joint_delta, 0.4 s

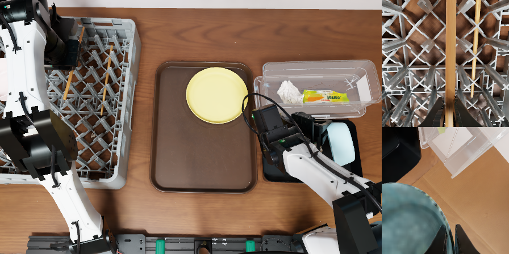R joints 22 89 39 -18 74 -69, 301 -311 137, 43 -87 -26, 72 16 68, 6. L joints 13 127 127 -83 4 16, 449 348 165, 15 -2 -99, -5 -100 1, 7. Camera 26 34 896, 33 0 -94, 1 -100 0

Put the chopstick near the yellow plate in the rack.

R488472545388433549494 L499499464534499497493
